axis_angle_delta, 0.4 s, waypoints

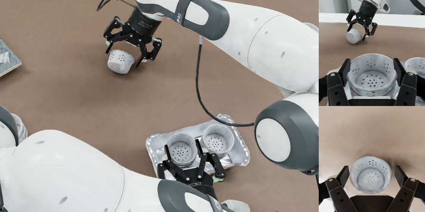R 603 69 28, -30 42 -85, -17 -91 -39, 87. L 325 -91 100, 95 26 -15, 26 -97 -1, 68. Camera 2 -2 867, 48 -4 -88, 4 -100 7

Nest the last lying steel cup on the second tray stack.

right position: 0.1 0.0 1.4; rotation: 0.75 -0.66 0.08 1.3; gripper: 2.9
left position: 0.0 0.0 1.9; rotation: -0.11 0.68 0.72 0.5; gripper: 8.8
